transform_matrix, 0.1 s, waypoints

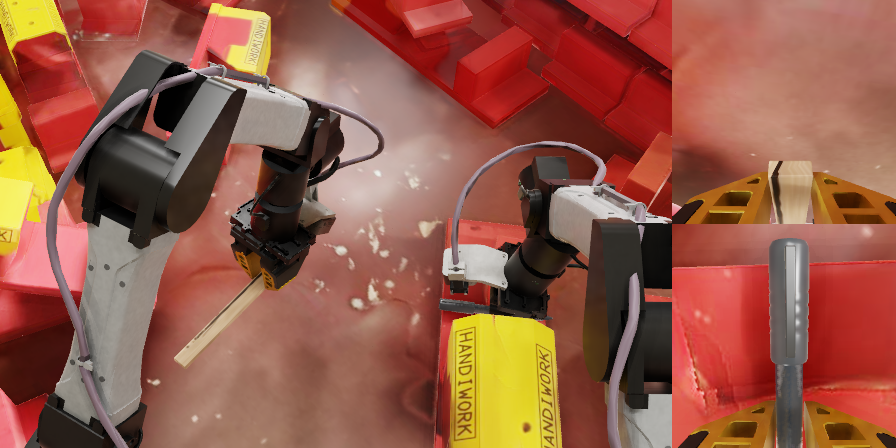R 416 -54 42, -7 21 -97, 97 25 -1, 12. L 316 235 98, -28 9 -95, -28 -96 -1, 18. Camera -125 -50 945, 53 22 -82, 39 -92 0
right matrix: -0.240 0.968 -0.069 0.416 0.944 0.249 0.214 -0.054 0.225 -0.014 -0.974 0.042; gripper: 0.012
left matrix: 0.915 -0.284 -0.285 0.316 -0.269 -0.959 0.092 0.235 -0.299 -0.008 -0.954 0.098; gripper: 0.018

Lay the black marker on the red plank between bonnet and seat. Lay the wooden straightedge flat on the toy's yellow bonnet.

right matrix: -0.244 0.966 -0.084 0.412 0.939 0.257 0.227 -0.050 0.241 -0.024 -0.970 0.041; gripper: 0.000
left matrix: 0.915 -0.286 -0.284 0.316 -0.270 -0.958 0.094 0.235 -0.299 -0.009 -0.954 0.099; gripper: 0.003
